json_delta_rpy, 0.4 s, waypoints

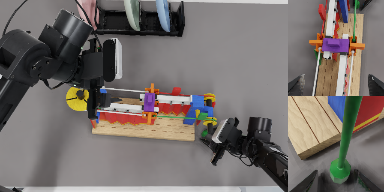R 240 -235 12, 40 60 -69, 83 -56 -1, 34. L 265 47 319, 15 -58 -80, -99 -4 -16, 59. Camera -5 9 853, 42 -4 -91, 0 -100 4

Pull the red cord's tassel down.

{"right": {"position": {"x": -1.4, "y": -4.0, "z": 18.7}, "rotation": {"roll": 2.2, "pitch": -1.7, "yaw": 1.2}}, "left": {"position": {"x": 0.0, "y": -0.1, "z": -0.1}, "rotation": {"roll": 0.1, "pitch": 0.1, "yaw": 0.1}, "grip": 0.70}}
